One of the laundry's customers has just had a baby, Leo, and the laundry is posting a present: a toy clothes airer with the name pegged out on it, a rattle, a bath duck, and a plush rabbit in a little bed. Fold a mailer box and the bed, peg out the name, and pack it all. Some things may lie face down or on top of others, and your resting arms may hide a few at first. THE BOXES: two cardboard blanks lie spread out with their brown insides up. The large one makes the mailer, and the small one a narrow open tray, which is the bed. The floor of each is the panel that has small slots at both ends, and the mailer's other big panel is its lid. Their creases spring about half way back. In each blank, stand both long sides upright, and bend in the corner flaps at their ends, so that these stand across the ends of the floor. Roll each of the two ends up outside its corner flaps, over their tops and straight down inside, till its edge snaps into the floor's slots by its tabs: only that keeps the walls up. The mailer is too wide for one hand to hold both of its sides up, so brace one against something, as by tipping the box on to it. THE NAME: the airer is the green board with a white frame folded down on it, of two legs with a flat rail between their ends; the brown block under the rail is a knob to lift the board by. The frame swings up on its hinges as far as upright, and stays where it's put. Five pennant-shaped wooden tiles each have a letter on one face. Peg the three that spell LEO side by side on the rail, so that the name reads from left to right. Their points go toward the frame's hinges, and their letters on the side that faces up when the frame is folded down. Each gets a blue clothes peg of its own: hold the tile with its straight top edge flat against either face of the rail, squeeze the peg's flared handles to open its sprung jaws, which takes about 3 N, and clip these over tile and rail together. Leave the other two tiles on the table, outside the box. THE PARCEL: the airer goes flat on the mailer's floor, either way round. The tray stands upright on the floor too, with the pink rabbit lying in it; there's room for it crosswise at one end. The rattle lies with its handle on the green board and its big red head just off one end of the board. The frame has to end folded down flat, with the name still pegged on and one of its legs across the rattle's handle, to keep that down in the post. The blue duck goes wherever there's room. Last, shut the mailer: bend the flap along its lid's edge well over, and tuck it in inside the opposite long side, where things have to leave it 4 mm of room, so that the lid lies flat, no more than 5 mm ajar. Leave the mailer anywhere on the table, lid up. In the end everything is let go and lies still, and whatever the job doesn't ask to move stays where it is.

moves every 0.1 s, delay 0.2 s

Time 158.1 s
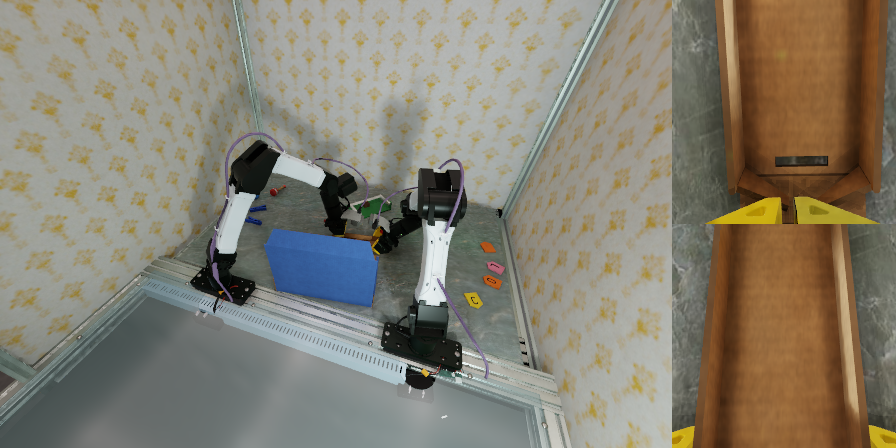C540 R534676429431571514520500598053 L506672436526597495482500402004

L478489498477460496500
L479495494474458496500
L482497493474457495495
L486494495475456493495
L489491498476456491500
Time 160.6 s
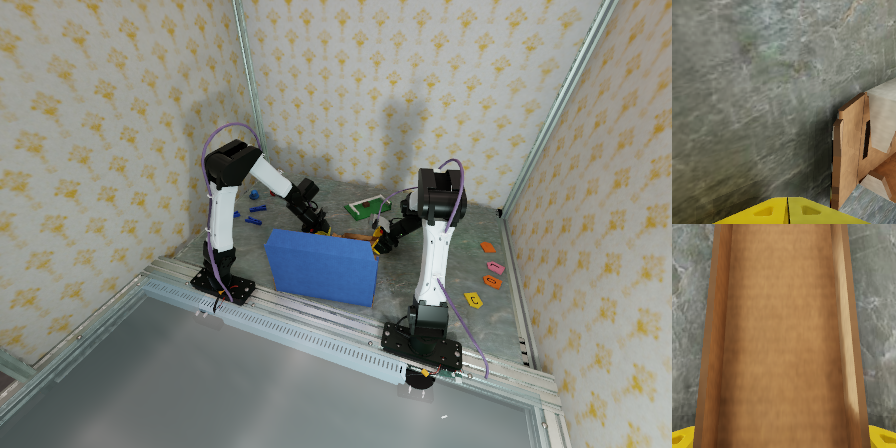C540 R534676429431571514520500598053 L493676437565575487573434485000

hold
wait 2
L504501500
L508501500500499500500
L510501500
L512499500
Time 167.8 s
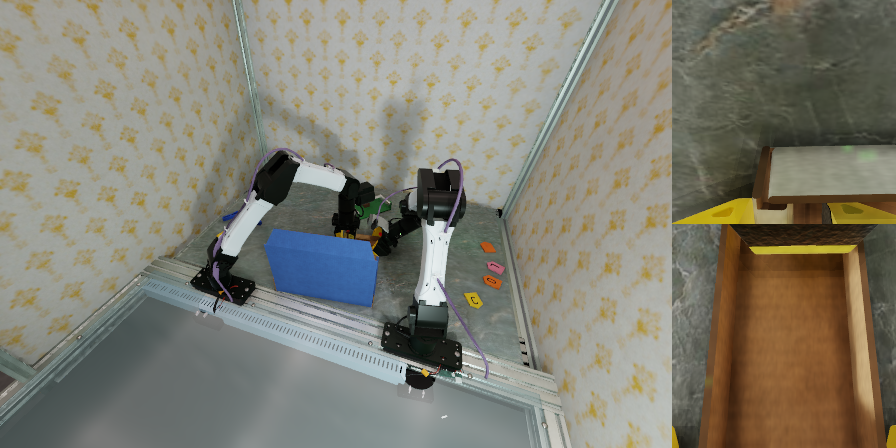C540 R533676429430571513519501598076 L509677435500600500598500481024

R510452509497511499500 L481455502500505500500
R519451519495523498500 L462451507502512498500
R527456523492532497500 L446446516505519494500
R531464525488539497500 L431449522507523493506
R534468528486543496500 L432456527509527491506
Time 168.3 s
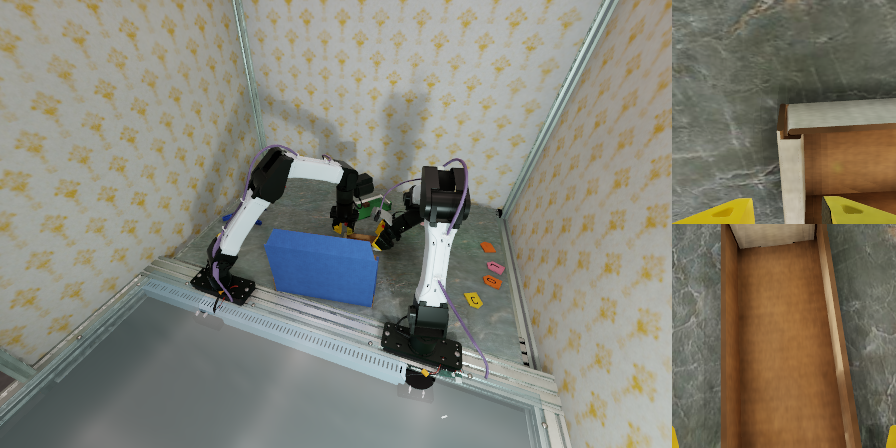C540 R535669429431571513527508596076 L508669435501600499597499477024

R534469531487545495500 L436465527511530490506
R534468534489547493500 L438471525513532490500
R534468535491548491500 L439473524515533489500
R535468537493548490500 L441471524517533488500
R536468537494549489500 L447472523518532489500
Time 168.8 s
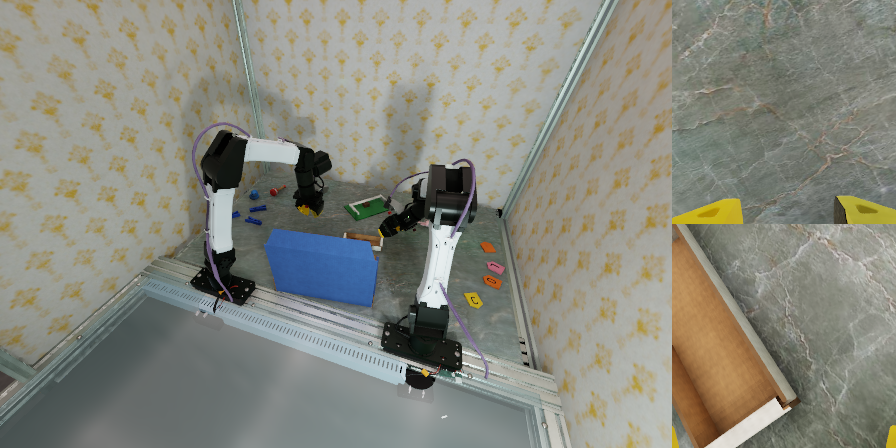C540 R547665434447581525573529562076 L475654445509599506588495452032

R536469536495549488500 L453474520519531490500
R536471533496550488494 L464480515517527492500
R534475529495550489494 L472483511515524493500
R532481526495551489500 L487487506511518494500
R533486524495551490500 L497490502509513495500
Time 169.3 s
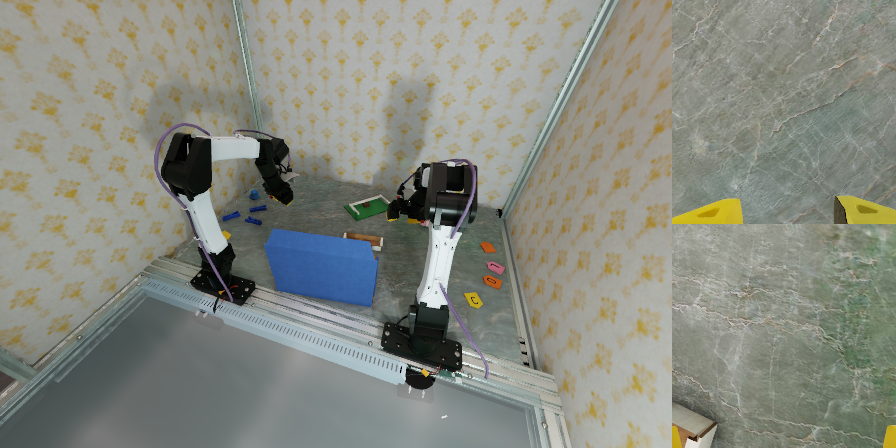C540 R560659444475590535597523508072 L452647453522596517571496430032

R534491522495552490500 L503492499507509496500
R535491519496552490500 L503492499505506497500
R535489519498552490500 L502491499505505497500
R535487517500552489500 L501491500505504497500
R533487515502550488495 L501492500504503498500
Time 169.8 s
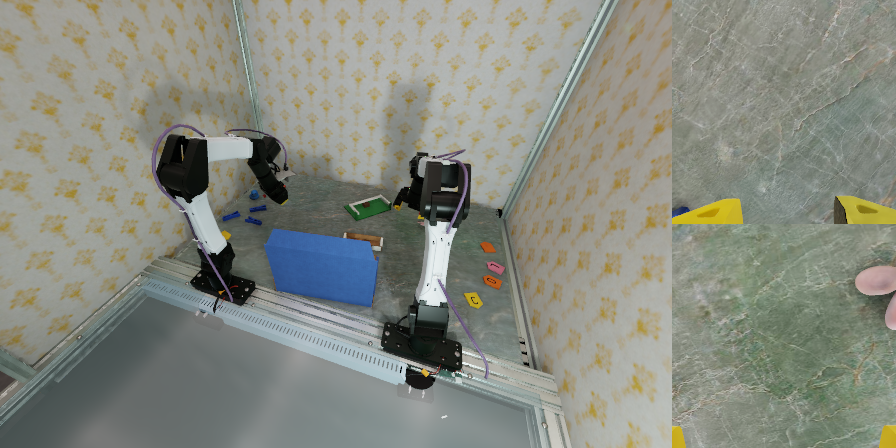C540 R571656452503595530586513451071 L449646455526595519563498422032

R531488512503547488495 L500495500503501498500
R528489509504543488500
R525490508504539488500
R522490506505535488500
R520490505505531487500
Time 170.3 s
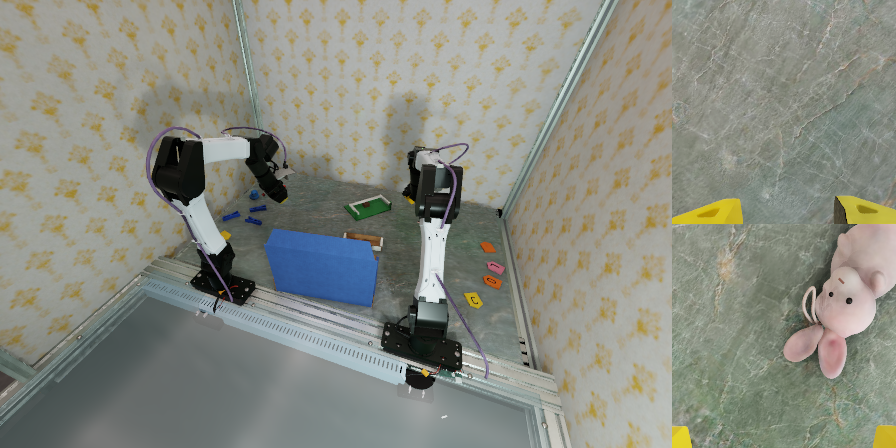C540 R581655458526594521548506412067 L450644454530593522560499420032

R517490502505526488500
R515489502505523488500
R510490501504516489500
R507490502504510491500
R504491502503505492500
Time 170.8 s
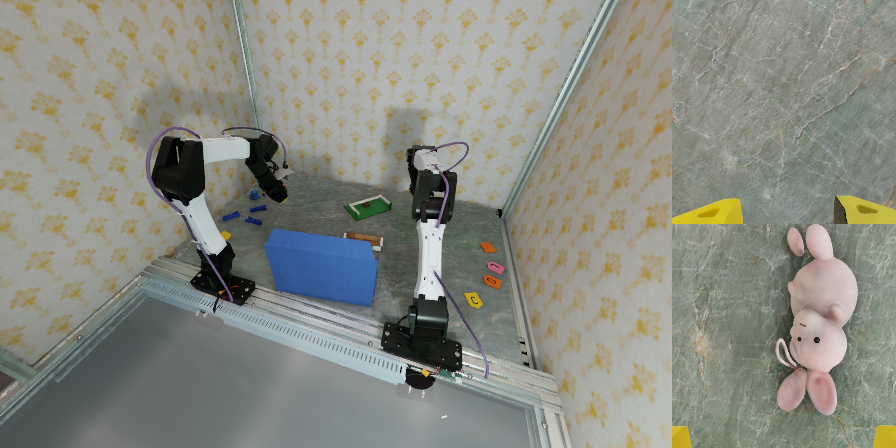C540 R587655460538592512517506402067 L450644454530593522560500420032

R503491503503503493500
R503491504502502493500
R503491504502502493500
R503492504502501494500
R503494503502501495500
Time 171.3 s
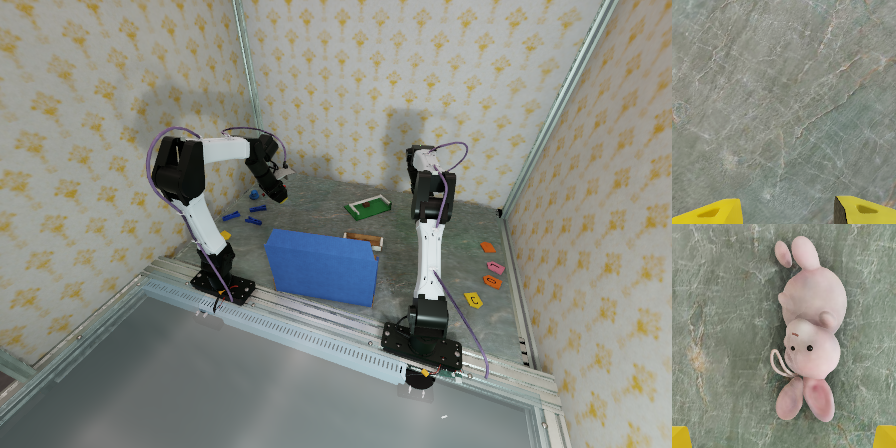C540 R588654459541590511512507401067 L450644454530593522560500420032

R503497502501501497500
R503498502
R501499502
hold
hold
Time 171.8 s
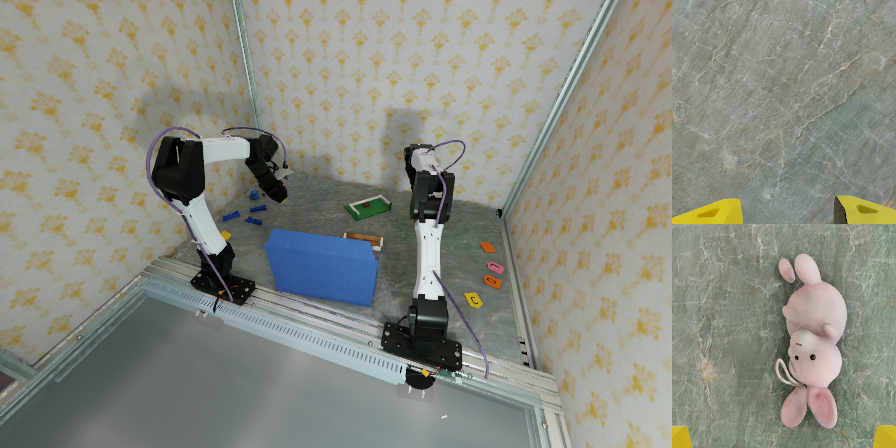C540 R589652460546588512511507401067 L450644454530593522560500420032

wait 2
R509510500498499502500
R519519498496499504500
R527527497495499505500
R532530496494499507500
R531528497495498508500
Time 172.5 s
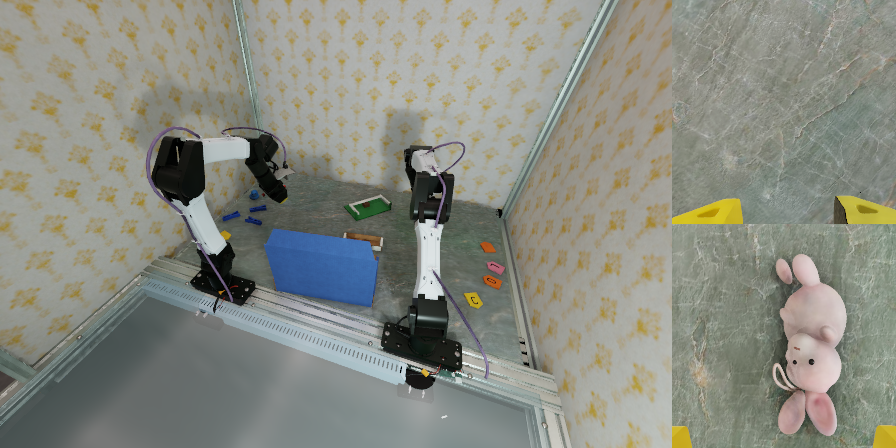C540 R590655459546588509511505401067 L450644454530593522560500420032

R524524500496497508500
R516519501498496508500
R506517502499496507500
R500516501499496506500
R497516502500496505500
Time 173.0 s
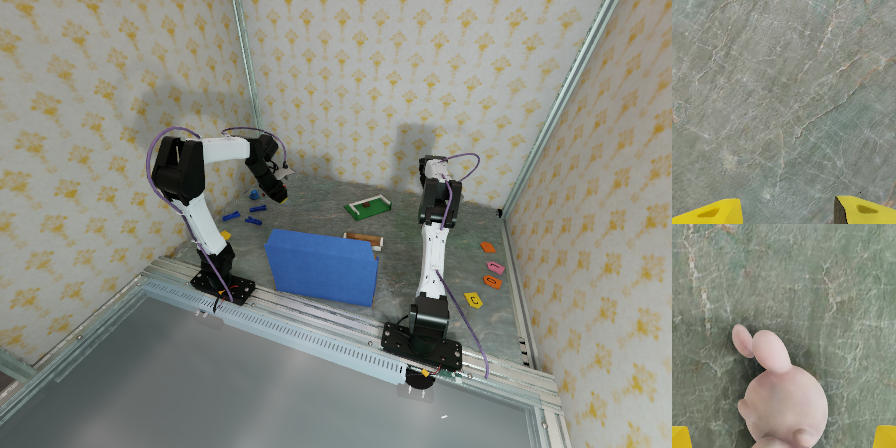C540 R602665458542590502508499400067 L450644454530593522560500420032

R497518501500497504500
R497519500500497504500
R498514502501497504500
R498508504502497504500
R498507504502497504500
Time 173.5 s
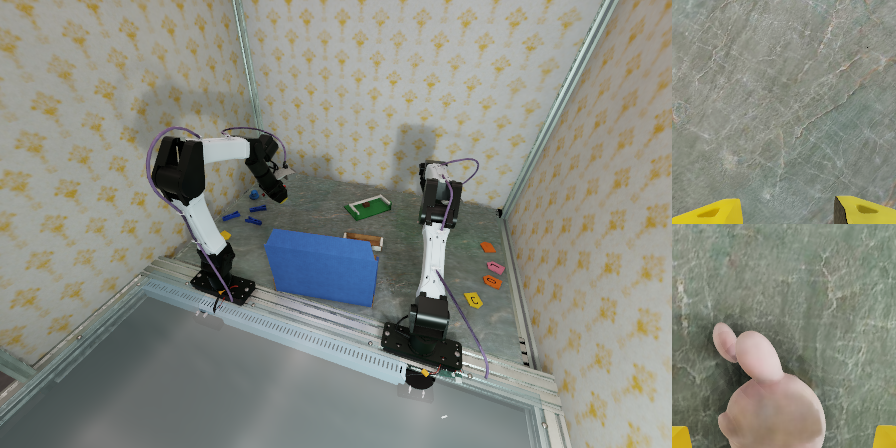C540 R602671457541591500509496401067 L450644454530593522560500420032

R498510502501497504500
R498510501501497504500
R497509500500498504500
R498506500501498504500
R498504501501498504500
